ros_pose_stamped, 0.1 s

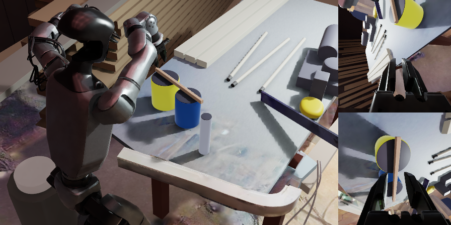R 330 48 191, 27 -5 -96, 96 -3 27, 28. L 298 256 203, 53 -63 -57, -56 25 -79, 10. Camera -428 -830 957, 51 56 -65, 74 -67 0
right_pose: {position: {x: 0.3302, y: 0.0475, z: 0.1905}, orientation: {x: 0.714, y: 0.686, z: 0.082, w: 0.113}}
right_gripper: {position: 0.0275}
left_pose: {position: {x: 0.2983, y: 0.2560, z: 0.2033}, orientation: {x: -0.414, y: 0.784, z: -0.453, w: 0.097}}
left_gripper: {position: 0.0103}

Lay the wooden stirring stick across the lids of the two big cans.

right_pose: {position: {x: 0.3334, y: 0.0455, z: 0.1931}, orientation: {x: 0.717, y: 0.680, z: 0.087, w: 0.124}}
right_gripper: {position: 0.0284}
left_pose: {position: {x: 0.2983, y: 0.2559, z: 0.2031}, orientation: {x: -0.414, y: 0.784, z: -0.452, w: 0.097}}
left_gripper: {position: 0.0111}
